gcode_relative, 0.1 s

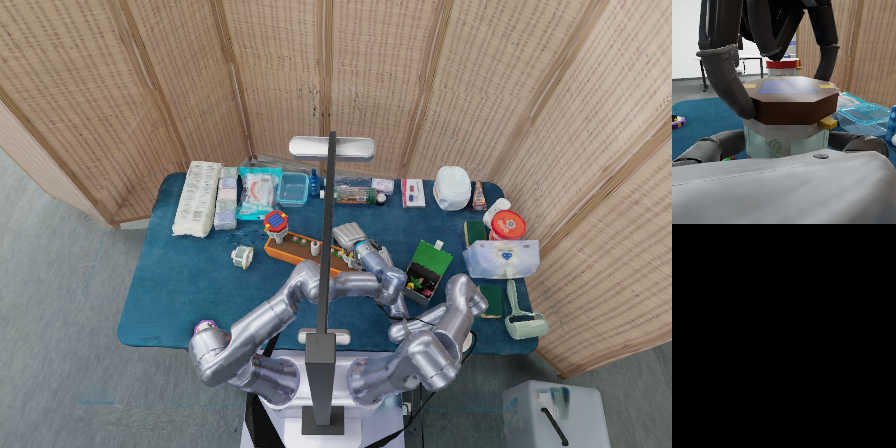R 406 -97 168, 33 94 0, 94 -33 -1, 69, tips -15 87 132, -23 147 134, -28 82 85, -45 82 78, -63 85 72. L 412 -84 209, 13 -22 -97, 90 43 2, 73, tips -1 78 136, 12 144 149, 16 84 79, 34 89 74, 51 88 66. Camera -188 -7 1331, 52 -1 -85, 2 -100 3

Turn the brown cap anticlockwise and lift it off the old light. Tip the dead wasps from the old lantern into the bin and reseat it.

T1 G91 G1 X0.2 Y0.3 Z-0.6 A0.0 B0.1 C-0.1 S23.3
T2 G91 G1 X0.3 Y0.3 Z2.4 A0.1 B0.0 C-0.2 S26.9
